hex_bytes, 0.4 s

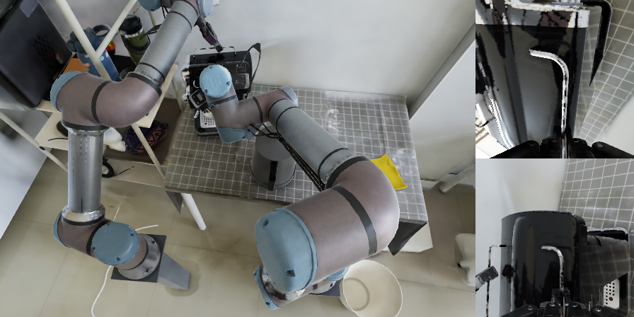R -80 715 694, -4 74 67, 5 67 -74, 6. L -91 709 877, 53 79 -29, -6 38 92, 5. Camera 1030, -3 87 49, 100 3 0

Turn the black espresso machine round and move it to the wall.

8BD7997DA80677977EFFE7908157E07C27B676DFF2
